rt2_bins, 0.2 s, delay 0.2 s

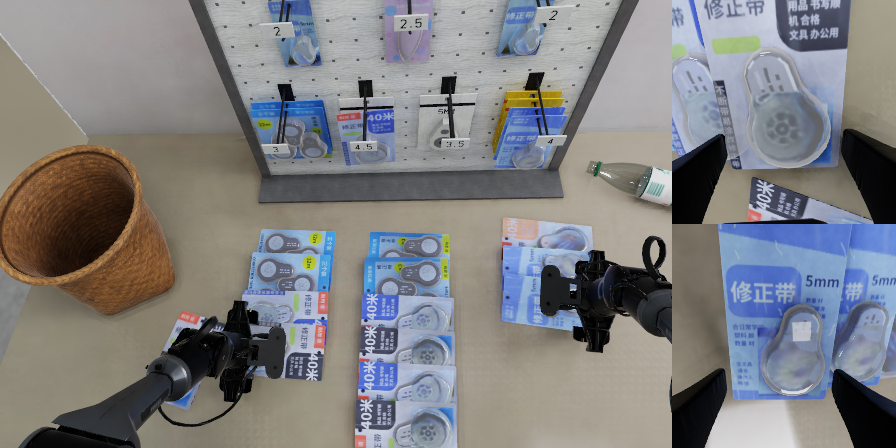R 334 -314 39, 24 -2 -97, 97 -10 24, 83. L 229 270 37, 28 -3 -96, -96 2 -28, 89. Camera 4 -2 927, 48 13 -87, 8 -99 -11

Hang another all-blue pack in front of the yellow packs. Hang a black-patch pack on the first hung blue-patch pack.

0 128 128 128 128 128 128 42 128 128 127 128 128 128 27
